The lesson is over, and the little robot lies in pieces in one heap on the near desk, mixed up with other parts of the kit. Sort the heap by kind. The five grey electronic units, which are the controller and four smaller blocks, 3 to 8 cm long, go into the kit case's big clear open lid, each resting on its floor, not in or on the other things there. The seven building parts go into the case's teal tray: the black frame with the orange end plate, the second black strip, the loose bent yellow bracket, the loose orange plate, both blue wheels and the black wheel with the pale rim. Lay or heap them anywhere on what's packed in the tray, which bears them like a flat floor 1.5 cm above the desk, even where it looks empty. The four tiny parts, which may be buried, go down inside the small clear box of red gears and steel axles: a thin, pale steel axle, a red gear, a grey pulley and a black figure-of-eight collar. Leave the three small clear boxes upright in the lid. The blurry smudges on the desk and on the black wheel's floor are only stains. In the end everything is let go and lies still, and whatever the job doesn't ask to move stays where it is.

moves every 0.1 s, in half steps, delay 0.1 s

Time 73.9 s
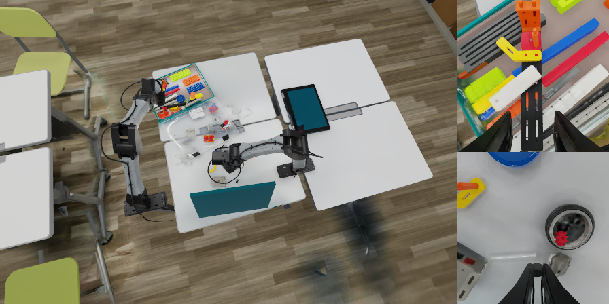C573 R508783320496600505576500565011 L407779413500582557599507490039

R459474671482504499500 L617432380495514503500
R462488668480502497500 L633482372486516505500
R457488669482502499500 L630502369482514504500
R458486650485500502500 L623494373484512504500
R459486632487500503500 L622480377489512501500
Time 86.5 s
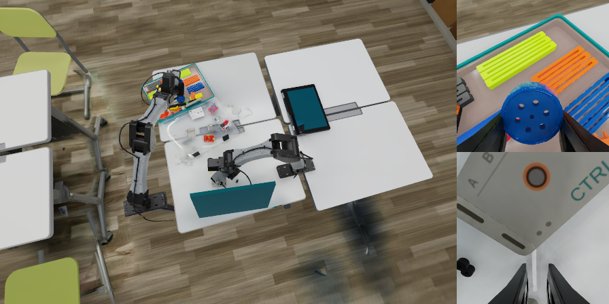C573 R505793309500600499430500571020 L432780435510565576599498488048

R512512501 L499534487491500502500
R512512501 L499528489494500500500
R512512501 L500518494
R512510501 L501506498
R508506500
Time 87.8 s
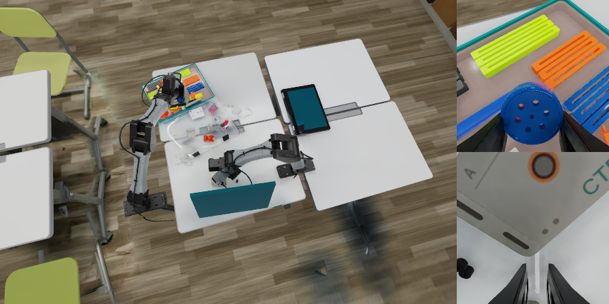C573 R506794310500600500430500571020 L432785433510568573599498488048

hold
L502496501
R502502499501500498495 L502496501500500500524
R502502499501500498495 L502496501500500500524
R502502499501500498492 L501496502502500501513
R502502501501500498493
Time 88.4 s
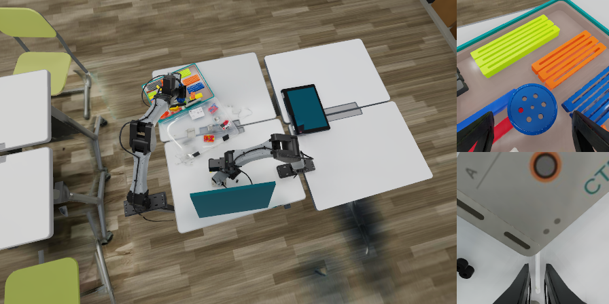C573 R507794309500600500429500571014 L432785433510568573599498488070

R502502501501500498495
R500502500499500498495
R500500500500500500495
hold
hold
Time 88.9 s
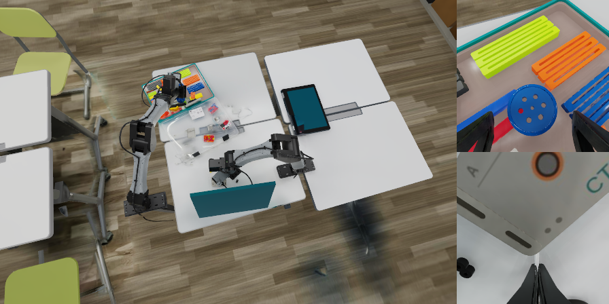C573 R507794309500600500429500571003 L432784433510567573599498488070

hold
R500502500500500500506
R484472506499502504500 L497490481498500499500
R467442514500502508500 L496480462
R464416536498504508500 L494444430498502501500
R453396554499508510500 L495390416503504503500
R452412609498524516500 L510390383501518511500
R448432650497536526500 L532406357497530520500
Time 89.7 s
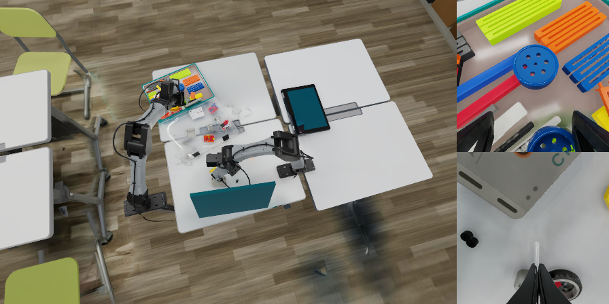C573 R506786315505600500432503573003 L430783420509572568599499488070

R454450680497546528500 L552440336491544527500
R458456683496548530500 L558466327484550531500
R453462678494546531500 L557478325484554531500
R455472676490546528500 L553478330484556529500
R458476657489542526500 L561476332487558526500
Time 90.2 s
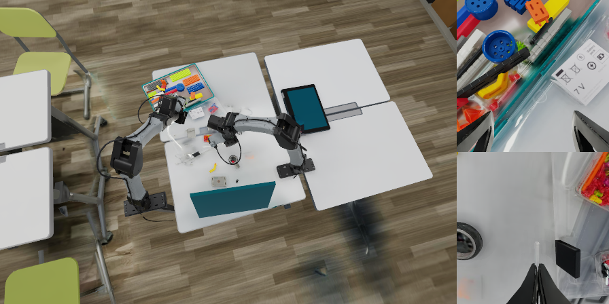C573 R502782352494600500462498593003 L439777385514582555592510461070

R462474637491536527500 L566476336488558522500
R467472595492526521500 L575482336487560519500
R470470560495516519500 L578486337487560517500
R473470530496510515500 L584490340486560513500
R477470517496506514500 L586492341487560509500
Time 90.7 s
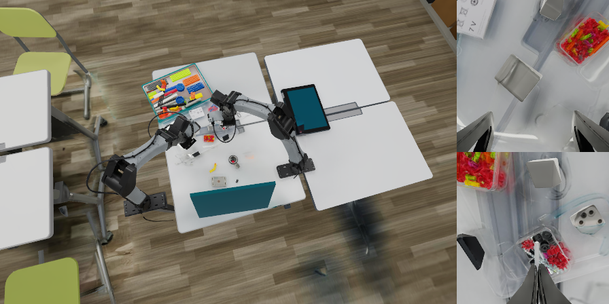C573 R499782375486599498482499598003 L454776350519591536567515428070

R478472513499506512500 L589494344486558507500
R480474511499504510500 L591496342484558504500
R482474512499504510500 L597498344484558500500
R482474514499504510500 L599496346484558498500
R485478510500504508500 L590496363485552496500
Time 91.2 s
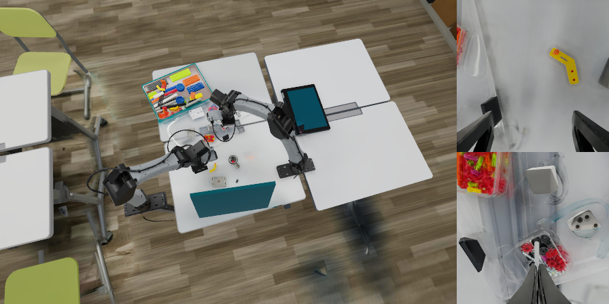C573 R498781375484599497482500598003 L474777317524595517531509405070

R492486506498504506500 L585496382485544496500
R497494503 L565494420489532495500
L548492444491522496500
L528490472495514497500
L521488485497508497500
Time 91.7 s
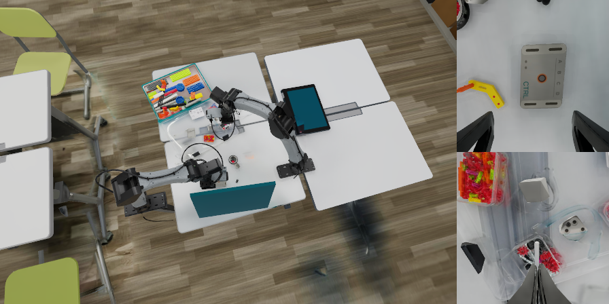C573 R496779376480598497484500599003 L486778298528596504508502400070

L513488491497506497500
L513488491499506498500
L513488491499506498500
L512488493499506498500
L510490494
L505496495
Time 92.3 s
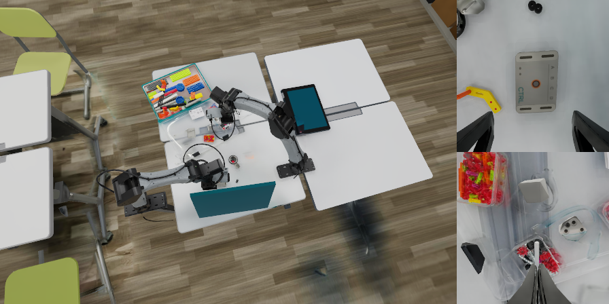C573 R496779376480598497484500599003 L488777297529596503506501400070

hold
hold
hold
hold
R515520500 L501528498499500502500
R527542501501502498500 L503558495499500504500
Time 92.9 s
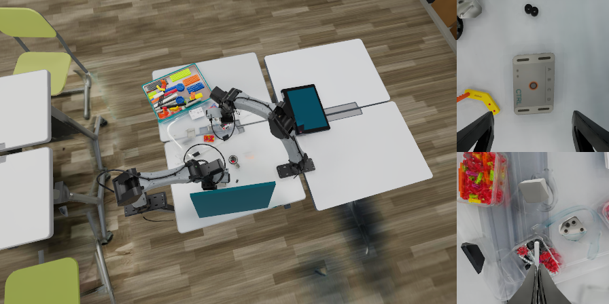C573 R496779377480598497484500599003 L488777297529596502505501400070

R538558498 L506576493
R539554494 L494584490496500509500
R526536495 L490570491496498509500
R520524493 L491556494498498506500
R510512494 L489542493
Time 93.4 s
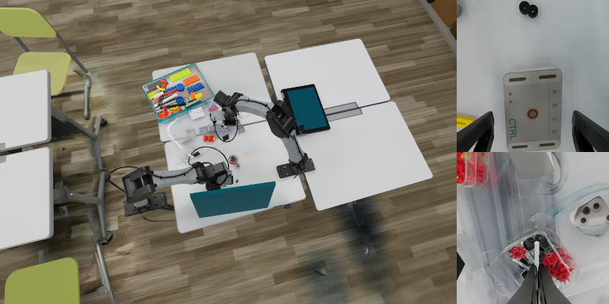C573 R501789377482598496487501599003 L493787297529596502503501400070

R505508495501494502500 L487534494498496506500
R503504497503494503500 L487524501499496504500
R506504493502494501500 L493514504500494500500
R508504492 L493512504
R508504492 L489512503
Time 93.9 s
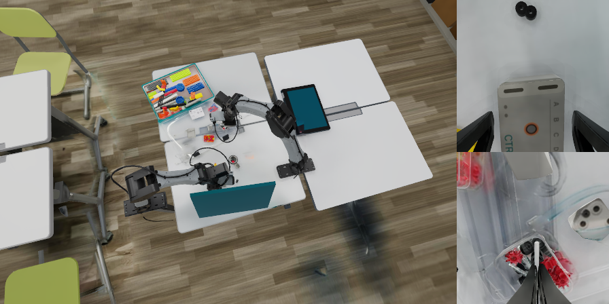C573 R500790378480598497486500599003 L494790296530595502502501400070

R508504492 L487512503
R508504492 L487514503499496504500
R508502494 L487514503499496504500
R503496497 L487512503499494504500
R502494499 L487512503
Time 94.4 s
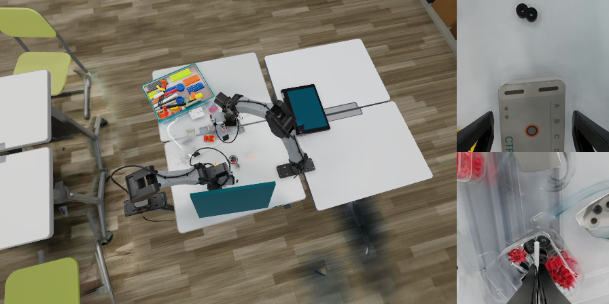C573 R501792377482598496485501599003 L494790296530595502503501400070

R502494499 L487510501
R500494500 L491508502
R498494499 L496504501
R499494502
R499494502
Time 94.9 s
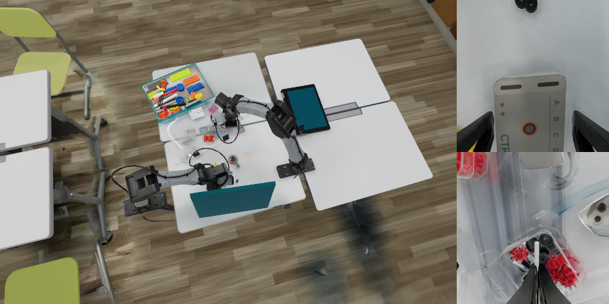C573 R502792376482598496484501599003 L493791296529596501504500400070

R498494501
R498496501
R498496501
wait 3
R499498502500500500514 L500500500500502500495
R499498502500500500509 L500500500500502500495
L500500500500500500491
L500500500500500500491
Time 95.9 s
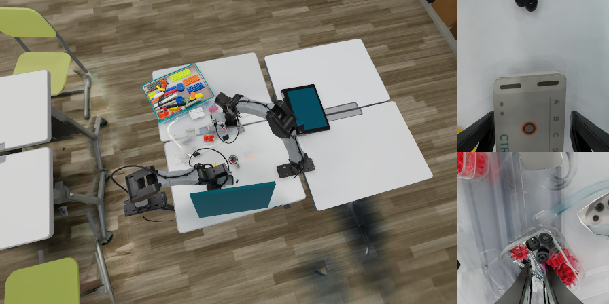C573 R501791376481598496484501599013 L493792296529596501504500400065

L500500500500500500491
L500500500500500500491
L500500500500500500491
L500500500500500500491
L500500500500500500491
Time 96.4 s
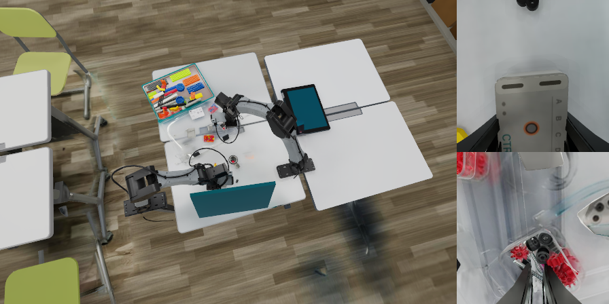C573 R501791376481598496484501599013 L493792296529596502505501400052

L500500500500500500495
L500500500500500500495
R490466508503500505500 L511466505502500494495
R482434512506500510500 L520434510503500490506
R506422485503512503500 L494412523502494494500
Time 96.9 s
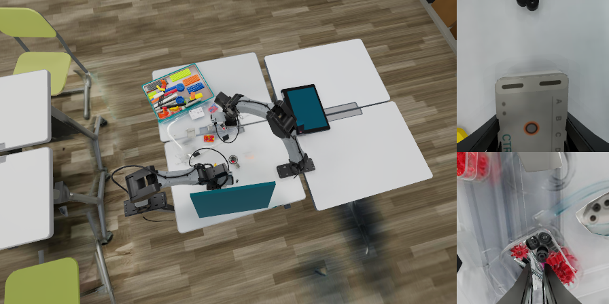C573 R501789377481598497484500599013 L492791296528596502505500400051

R536426452499524496500 L475390541501488496500
R572454409497552489500 L447396589504476491500
R593490369496572484500 L433414627507466487500
R592516340493590480500 L410440644507460489500
R574520339498600483500 L395460640505462495500
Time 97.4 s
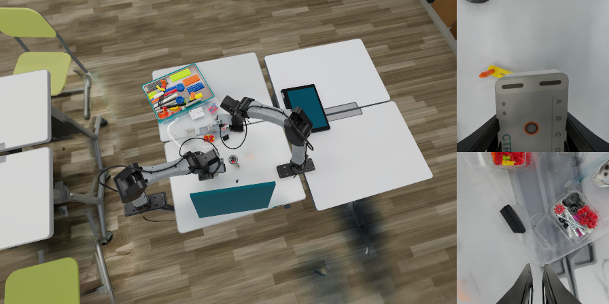C573 R511775361483598500505501600013 L479781310523597505522499402051

R547522337502608486500 L388468632503464497500
R531524336506614487500 L386472627503464497500
R517526360507608487500 L404470613505470495500
R515528382507602487500 L423470602506476493500
R511526426508582492500 L457470577506486493500
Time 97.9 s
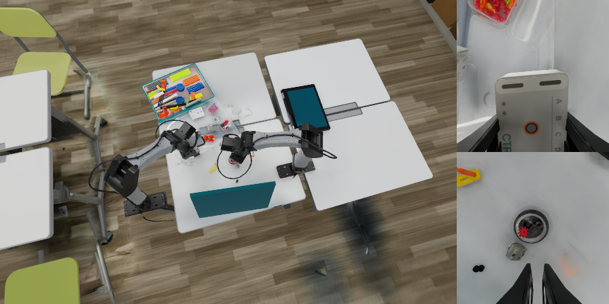C573 R516775324491599506554500584013 L454779337518598512551501414051

R504526455510564494500 L477474556506492493500
R500522485510544494500 L496476530504498493500
R500518500510528494500 L505476520504500493500
R500518506508516494500 L509476519504502493500
R500518506508508494500 L510476517504502493500
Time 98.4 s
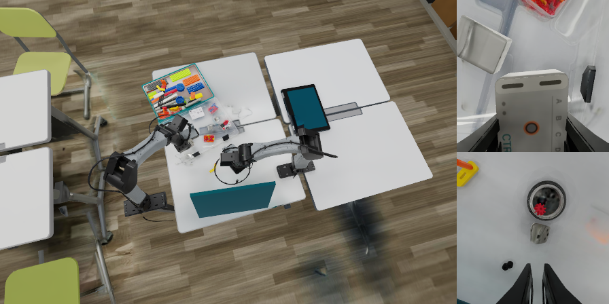C573 R517776315494599509576499564013 L448779343517598514557502418052

R500520506508504494500 L510476517504502493500
R502520507508504492500 L510476517504502493500
R503516505506502493500 L509480513503502495500
R501508504 L505488505
L502494501
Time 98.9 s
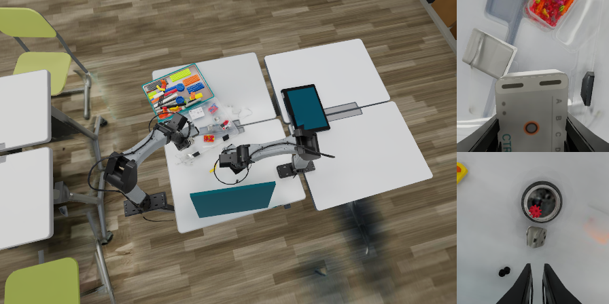C573 R517778316498599512578495562013 L449777345519597515556502417052

L502496501
hold
hold
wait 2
R504514499501500498533 L497524497503498497500
R510528503501500496533 L496548493506498491500
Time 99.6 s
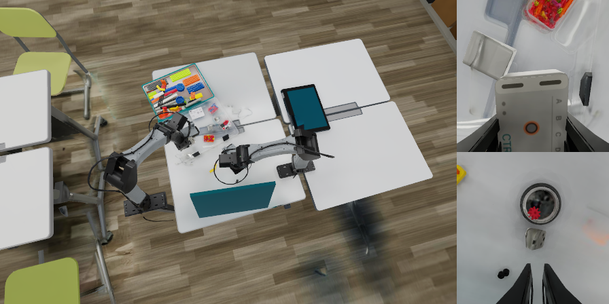C573 R517778316498599512578494562021 L450776346520597516556502417052

R513540506502500494516 L490570483504498491500
R514550508 L485578471500498494500
R520562511500502492500 L490560477
R519570513500502494500 L491548479499500496500
R520562511500500494500 L496534482499500496500
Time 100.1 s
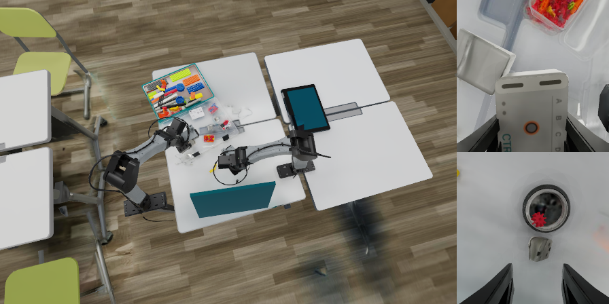C573 R516785316497599513578494562045 L450786347526594523556504418052

R524552511500500492500 L498526485
R522538512500500494500 L498522485
R520532511 L496520484
R514522508499500496500 L496520484
R509516504501498498500 L496520484
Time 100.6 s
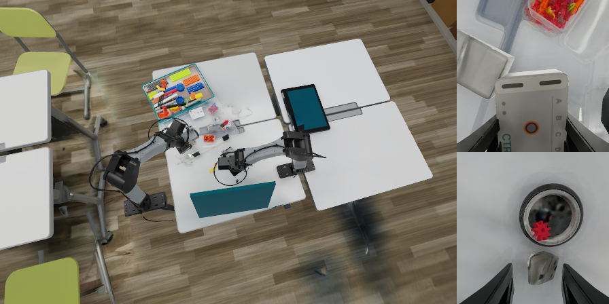C573 R516791317498599513579494562045 L450787347528593524556504417052

R509512506 L496520484
R511512507 L496520484
R513512507 L496520484
R513512507 L497514489
R513512507 L500508494
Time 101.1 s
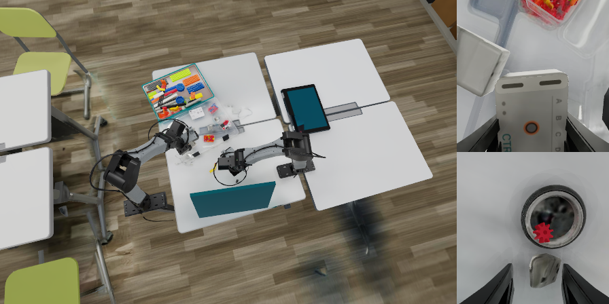C573 R515791316497599513579494562045 L450789346528593522556503417052

R513512507
R513512506
R511508505
R505504503
R503502503
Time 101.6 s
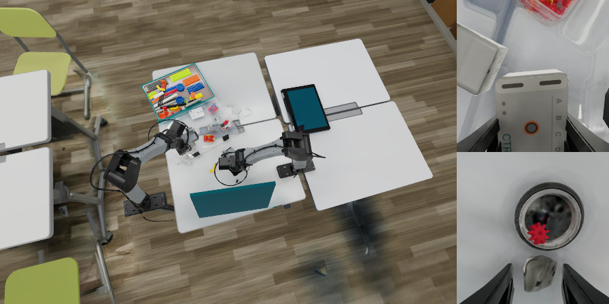C573 R517793317498599513578493562045 L450790345528594522557503418052

hold
hold
hold
hold
R500500500500500500495 L500500500502502499516
R500500500500500500495 L500500500502500499516
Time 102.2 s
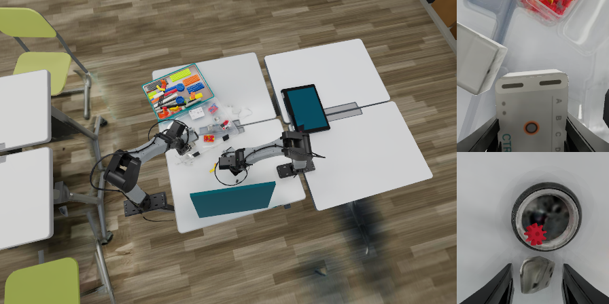C573 R517793317498599513578493562044 L450790345528593522557503418054

R500500500500500500491 L499498498500500500510
R500500500500500500491
R500500500500500500491 L499496502
R500500500500500500491 L500496500
R500500500500500500491 L500496500
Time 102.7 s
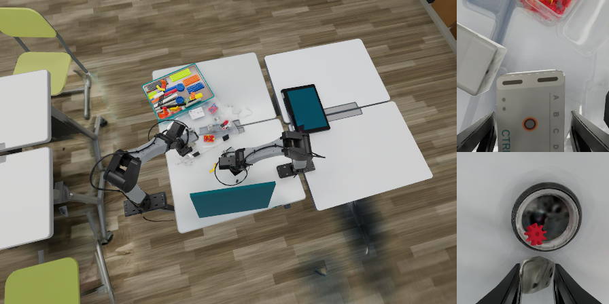C573 R517793317498599513578493562029 L450790345528593522557503418066

R500500500500500500491
R500500500500500500491 L499496502
R500500500500500500495 L499496502
R500500500499500502495 L501496502
R490470499498500506495 L499466510507500498500
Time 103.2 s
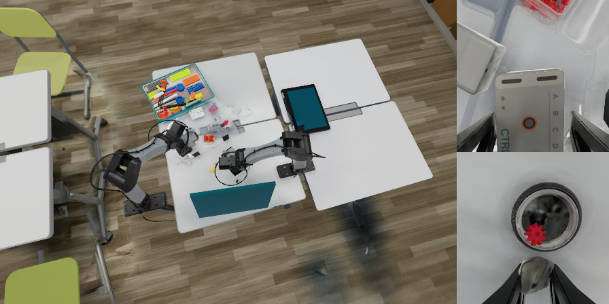C573 R517793317498599513578493562025 L450791345528593522557502418066

R480438499499500510506 L497436518510500494500
R485412527500494508500 L490418485505496497500
R482390553499488510500 L481410456500492500500
R467404607502474517500 L485428407491480502500
R456428643503460519500 L496452375487468503500
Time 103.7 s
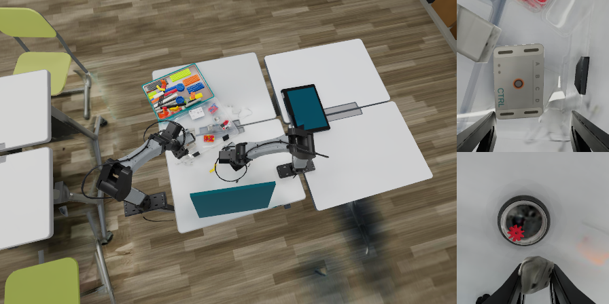C573 R518785324500599513577491563025 L446780337526595519558500419066

R440448664506446518500 L510478345479454509500
R420456663509434519500 L513492342474442512500
R383470637510428517500 L563500397473424518500
R362484614509426513500 L606506445471410523500
R332488586510428515500 L647510516477410523500
